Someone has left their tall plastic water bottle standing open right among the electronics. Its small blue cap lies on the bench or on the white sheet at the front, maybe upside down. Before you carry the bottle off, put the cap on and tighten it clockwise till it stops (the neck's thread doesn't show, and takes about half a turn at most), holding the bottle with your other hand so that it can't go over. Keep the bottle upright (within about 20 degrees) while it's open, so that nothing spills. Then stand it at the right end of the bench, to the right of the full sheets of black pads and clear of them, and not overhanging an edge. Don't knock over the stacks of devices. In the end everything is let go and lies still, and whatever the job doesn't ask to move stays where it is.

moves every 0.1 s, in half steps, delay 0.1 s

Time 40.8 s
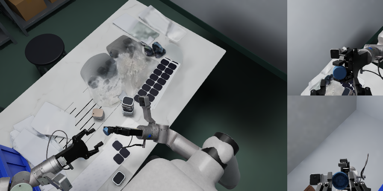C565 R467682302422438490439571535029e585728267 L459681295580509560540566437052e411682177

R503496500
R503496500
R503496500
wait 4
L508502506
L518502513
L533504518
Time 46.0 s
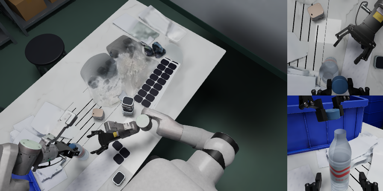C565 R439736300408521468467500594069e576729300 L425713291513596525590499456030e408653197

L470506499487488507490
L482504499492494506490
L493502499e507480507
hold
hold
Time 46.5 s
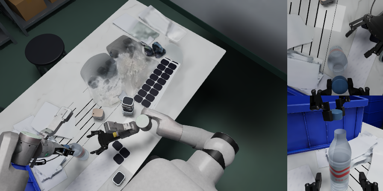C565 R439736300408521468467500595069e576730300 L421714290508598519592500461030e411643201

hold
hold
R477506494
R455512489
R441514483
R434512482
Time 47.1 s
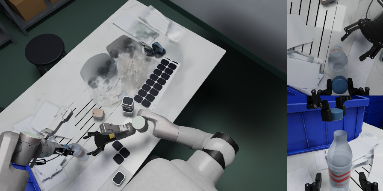C565 R432738298408521468468500595069e570731300 L421714290508598519592500461030e411642201

R441510483
R449508483
R462506487
R469504489
R483502497499500501460
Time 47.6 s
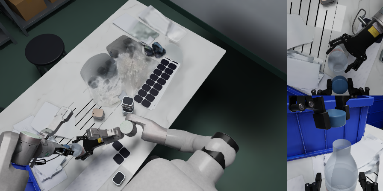C565 R421740294408521468467500595069e560733299 L421714290508598519592500461030e411642201

R493500499499500501460
R500500500500500500460
R500500500500500500460
R500500500500500500460
R500500500500500500460
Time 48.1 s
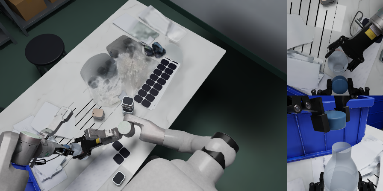C565 R420740294407521468467500595055e558733299 L421714290508598519592500461030e411643201

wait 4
L504508507500496500490
L506518514501494499490
L506526514500494500490
L506526511499494499490e503498517
L504522504
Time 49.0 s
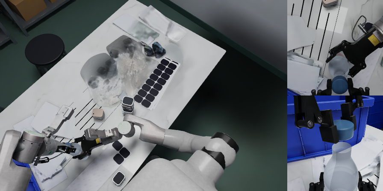C565 R420740294407521468467500595055e558733299 L422718293508598520594500465030e411643203

L499516501
L500514500
L501518499e510478504
L503516497e514468506
L497510497
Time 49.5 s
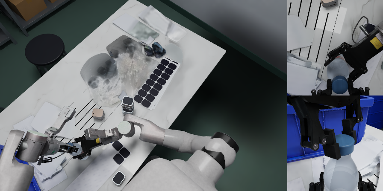C565 R420740294407521468468500595055e558733299 L422721294508598520594499466030e412641205

L499504499
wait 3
L499506499
L500512497
L500512497500518500490
L499508496500538500490e518464513
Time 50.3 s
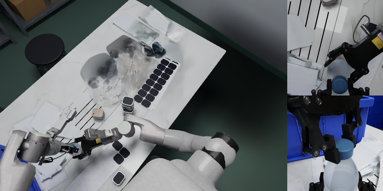C565 R420740294407521468468500595055e558733299 L422723294508598520592500460030e413638206

L499502496499544501490e520462517
L496502496497546503490
L497504497497544500490
L497504497497544500490
L497504497500544500490
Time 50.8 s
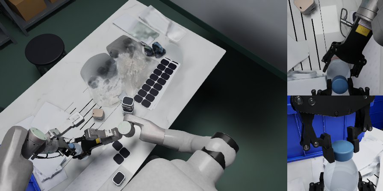C565 R420740294407521468468500595055e558733299 L422723294515598515568501426030e416634210

L497504497500544500490e497512514
L499504496497544500490
L499504499497544500490
L500504500499544499490
L500506500499544499490
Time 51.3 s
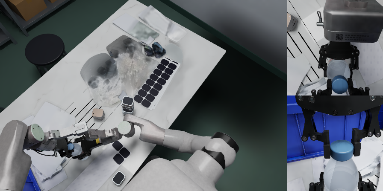C565 R420740294408521468467500595055e558733299 L422723293520598507532501405030e416635213

L499506499500526500490
L499504499499508501490
L499504499
L499504499
L499504499
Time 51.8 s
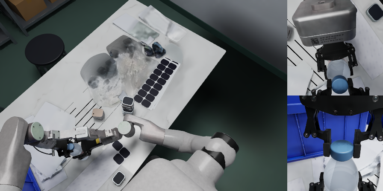C565 R420740294407521468467500595055e558733299 L422723294520598505521501402030e417636216

L500504497
L500504497
L499504499
L499504499
L500504497
L500504497
L499504499
L499504499
L500504497500520500504
L500504497500540500500
L500504497499546499500
L501504499497546500500
L500504500497546500500e516492533
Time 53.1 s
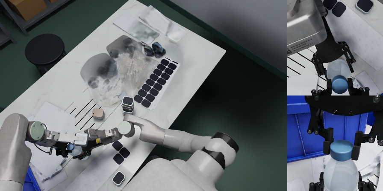C565 R420740294407521468467500595055e558733299 L422723294521598499490501401030e417637219

L501502499499548501500e518488533
L500502497499548501500
L500502497497548500500
L500502497497546500500
L500502497499548501500e521488527
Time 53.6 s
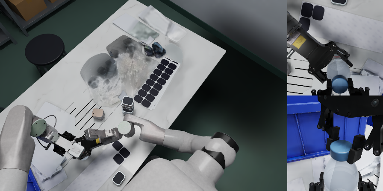C565 R420740294408521468467500594055e558733299 L422723294518598490449501414030e420637226

L503502497500548500500e524484527
L500500497499548501500
L500500497499528501519
L500500497499508501519
L501500499499500499515
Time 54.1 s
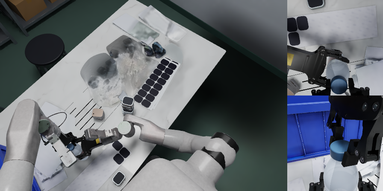C565 R420740294407521468468500595055e558733299 L422724293514598485426500433044e423636230

hold
hold
hold
hold
L503496500500478500500
L503496500500454500500
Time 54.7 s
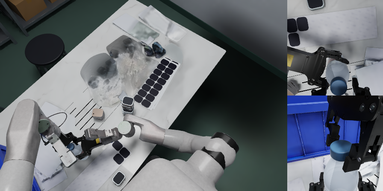C565 R420740294407521468468500595055e558733299 L423724294516598485430500428048e423635229

L499496496501446501500
L496496496501446501500e500480477
L497496497500446500500e497484477
L496498499500446500500
L499498499500446500500
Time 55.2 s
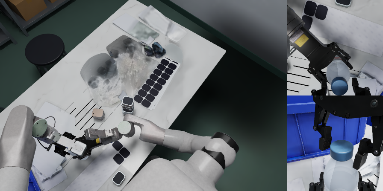C565 R420740294407521468467500595055e558733299 L423723294520598495473500404048e422632224

L499498499500446500500
L499498499500446500500e483502466
L497498497500446500500e479508462
L504498499503470497494
L506498500501494499494
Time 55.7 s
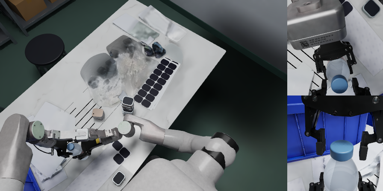C565 R420740294407521468467500595055e558733299 L422724293520598503516500401047e420631219

L501496501500500500488
L500496503500500500488
L500496503501500499488
L500498503501500499488
L501498501500500500488
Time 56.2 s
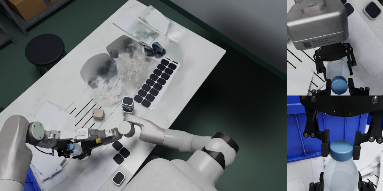C565 R420740294408520468467500594055e558733299 L422723293521598503515500401030e420632218

L500500500500498500488
L500500500500498500494
L500500500500500500494
L500502500500522500494
L500502500500544500504
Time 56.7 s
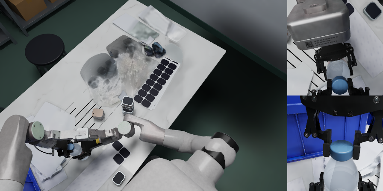C565 R420740294408520468467500595055e558733299 L422723293521598503510500401030e420632219

L501502499500552500500
L504504499500552500500
L504504499499554499500
L506504497497554500500
L504504499497552500500
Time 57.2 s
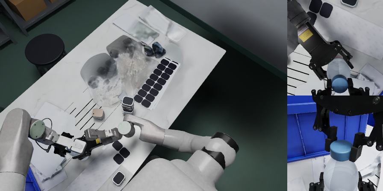C565 R420740294408521468467500594055e558733299 L422723293520598493463501407030e421635224

L503504497497552500500
L501504499499554501500e518494530
L503504497499554501500e521490530
L500504497499530501500
L500504497499508501500
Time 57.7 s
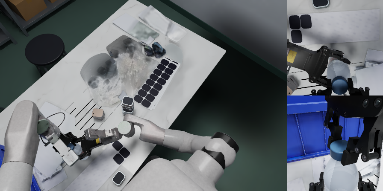C565 R420740294407521468467500595055e558733299 L423723293515598486428501430029e423635229

L499504499
L497504497
L499504496
L500504497
L500504497
L500504497
L500502497
L500502497
L500502497
L500502497
L499502499
L499502499499500499527
L499502499499500499527
L500500500500500500520
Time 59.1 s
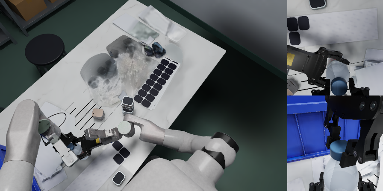C565 R420740294407521468467500595056e558733299 L422724293515598484428500430050e423635230

L500498503501500499505
L500498503
L500496503
hold
L500478500504500504500
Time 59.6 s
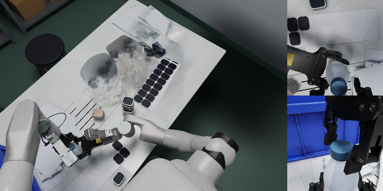C565 R420740294407521468467500595056e558733299 L423724293515598485428500430055e424634228

L497458500507500507500
R503488503 L492436494511500511500
R507474504 L486428489513500516500e517440452
R530466516500504500490 L486438486513500513500e518444453
R551466525500506503490 L483454483510500513500
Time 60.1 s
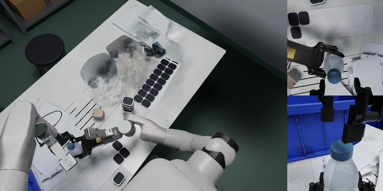C565 R422737295407521469468500595056e562732299 L421710292506600494428500431055e425626222

R581480541499510501490 L484474484506500508500
R599490548500512500490 L492484492
R608498551501514499490 L497494497
R609498549500514500490
R610498551500514500490e602466463
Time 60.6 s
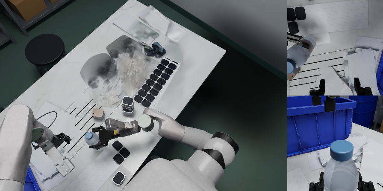C565 R445733307404520479478500598056e582728296 L419707290503600496428499431055e426622217

R612500549500514497490e595460459
R610500548499514499490
R609500547499512499490 Le507492499
R610502548500512497490 Le507492499
R610500548500514497490
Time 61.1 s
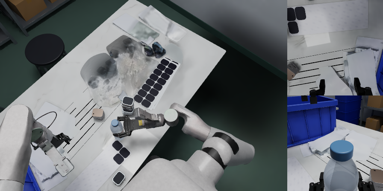C565 R471732321402520490490500599055e603717287 L419707290503600496428499430055e427622217

R605502554500516497490
R600504561500520497490
R592502575499526499490e523472441
R586504581499528499490e510484445
R582502588500532500490
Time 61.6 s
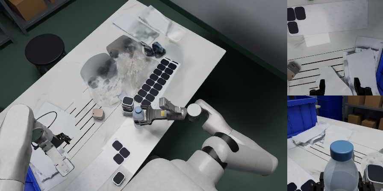C565 R495731338403521508509500600055e613708275 L419707290503600496428499431055e427621217

R582502590500532500490
R582502590500532500490
R582502590500532500490
R582500590500530500490
R581500592500530500490
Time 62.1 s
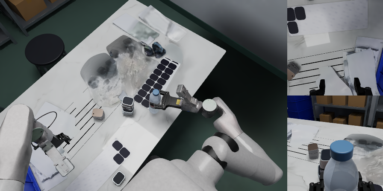C565 R515732360408521534535500594055e613707269 L419707290503600496428499431055e427621217

R581500592500528500490e487518499
R578500592501526501490e484522507
R578496595501528501490
R576498596501528501490
R575496595501526501490
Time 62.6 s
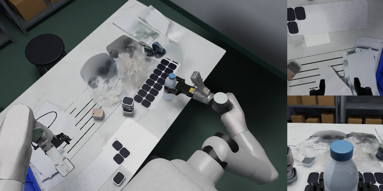C565 R535733382419522555556500583055e611710271 L419707290503600496428499431055e427621217

R575496595501524501490
R576494593501524501490
R578494595501526501490
R575494595501526501490
R575494595503526500490e482518547
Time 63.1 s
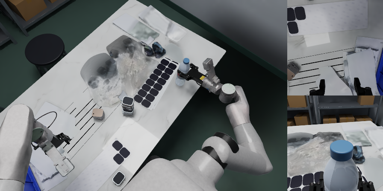C565 R554734405433522571573501568055e609712280 L419707290503600496428499431055e427621217

R575492595503526500490e480518551
R576490596503526503490
R576490596501524501490
R576492596501524501490
R576490596503526500490
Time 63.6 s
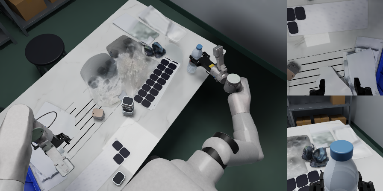C565 R574735428451522584586501550055e605714293 L419707290503600496428499431055e427621217

R574490596503526500490
R562494582503520500490
R551500571504518501490
R530510544501510501490e476502538
R511518523501504501490
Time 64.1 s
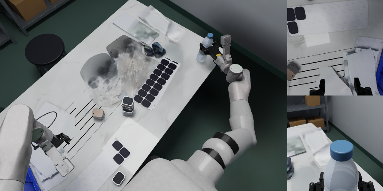C565 R589737445466522591594500535055e602713306 L419707290503600496428499431055e427621217

R504514510
R501514504
R499510501
R499506501
R499504501
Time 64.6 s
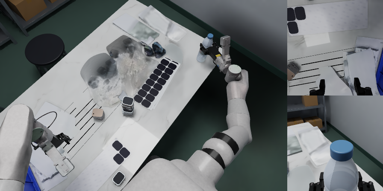C565 R589740446466521592594500535056e599714308 L419707290503600496428499431055e427621217

R500504500
R500504500
R500504500
R500504500
R500504500
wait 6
R500502497500500500515
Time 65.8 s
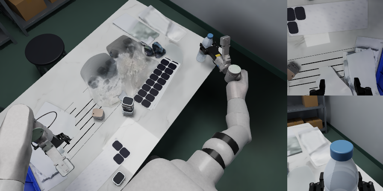C565 R589740446466520592594500535056e599714309 L419707290503600496428499431055e427621217

R500502497500500500515
R500502500500500500513
R501496501
R500492503
R499492501
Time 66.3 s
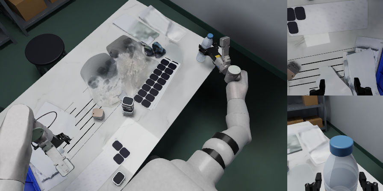C565 R589742446466521592594500535069e599714308 L419707290503600496428499431055e427621217

R499492501
R507490482
R516490459
R527492434
R531494421
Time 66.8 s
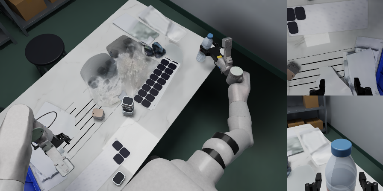C565 R591738440466520592594500535069e601715302 L419707290503600496428499431055e427621217

R527496431
R521500445
R513500465
R510502479
R504502490
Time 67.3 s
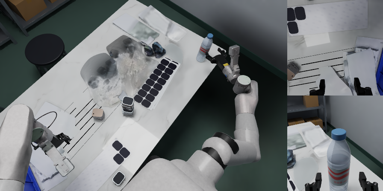C565 R596736428466520592594500535069e605716290 L419707290503600496428499431055e427621217

R501502496
hold
R500504497
R500504497
hold
hold
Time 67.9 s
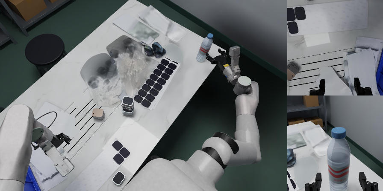C565 R596736428466520592594500535069e605716289 L419707290503600496428499431055e427621217

hold
hold
hold
hold
hold
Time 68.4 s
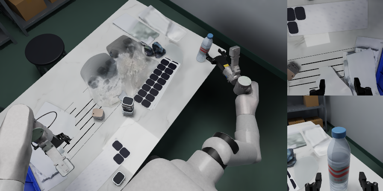C565 R596736428466520592594500535069e605716289 L419707290503600496428499431055e427621217

hold
hold
hold
hold
hold
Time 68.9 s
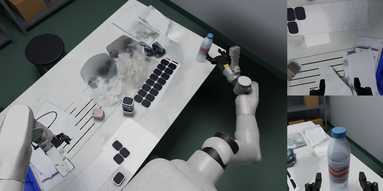C565 R596736428466520592594500535069e605716289 L419707290503600496428499431055e427621217

done
